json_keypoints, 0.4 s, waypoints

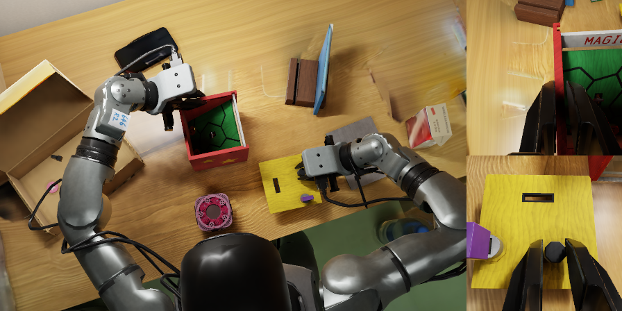R 212 -146 55, -3 71 -71, 100 6 2, 15. L 367 31 135, 6 -77 -64, -100 -6 -2, 7. Camera 97 10 942, 19 -3 -98, -15 -99 0
{"right": {"points": [216.3, -230.6, 139.5, 195.1, -146.8, 54.5, 229.9, -144.6, 55.1]}, "left": {"points": [360.5, 122.8, 211.4, 353.9, 30.1, 134.3, 380.9, 31.6, 134.9]}}

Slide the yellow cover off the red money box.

{"right": {"points": [192.2, -224.4, 120.9, 177.1, -140.5, 35.8, 197.0, -139.3, 35.8]}, "left": {"points": [359.9, 122.2, 205.4, 355.8, 30.3, 127.7, 375.7, 31.6, 127.7]}}
